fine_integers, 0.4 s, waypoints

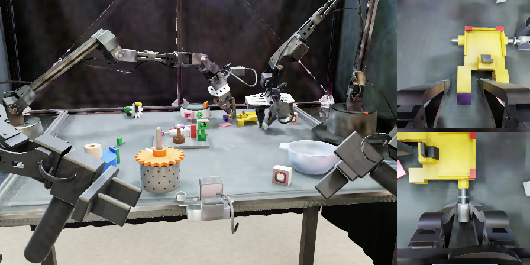R 160 -253 21, 34 4 -94, 8 -100 -1, 15. L 262 -165 27, 5 -53 -85, -100 -10 1, 40. Camera -1022 106 369, 95 -11 -30, -12 -99 0
16033,-25322,2084,-30701,-1240,-5326,1549,26171,-16471,2686,20051,-18189,5661,3981

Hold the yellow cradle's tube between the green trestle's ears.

16101,-25380,2002,-30708,-1279,-5318,0,26321,-16892,1686,20102,-18159,5661,4034
